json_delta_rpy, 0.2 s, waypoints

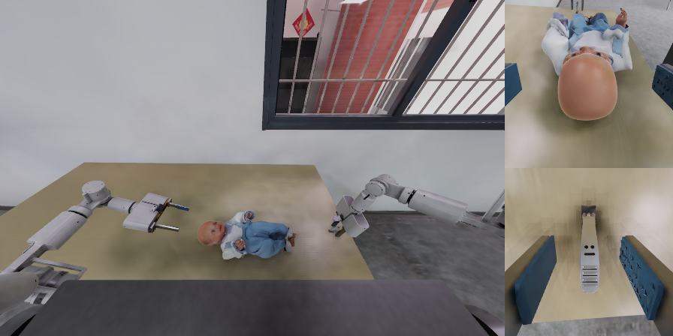R 417 -429 25, 1 9 -100, 100 -9 0, 46. L 400 320 168, -6 -94 -32, -100 4 6, 94. Base. Camera 56 -1 739, 77 0 -64, 0 -100 -1

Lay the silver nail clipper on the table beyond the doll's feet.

{"right": {"position": {"x": 0.0, "y": -0.1, "z": -2.1}}, "left": {"position": {"x": 0.0, "y": 0.1, "z": 0.1}, "rotation": {"roll": 0.1, "pitch": 0.0, "yaw": 0.1}}, "base": {"forward": -0.2, "left": 0.0, "turn_left": 0.0}}
